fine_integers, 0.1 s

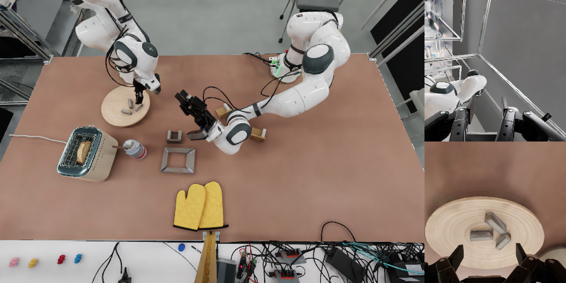R 245 -426 108, 11 -52 -85, 98 22 -1, 84. L 432 -101 391, -42 -63 65, 24 62 75, 44. Camera 828 28 931, -35 -1 -94, 0 100 -1
24455,-42577,10832,16678,20858,-4823,8360,43167,-10082,39082,8058,-3131,-4172,4375

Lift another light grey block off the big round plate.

23954,-44106,9903,16702,20701,-4828,8348,41200,-9589,39815,7673,-2474,-4919,4440
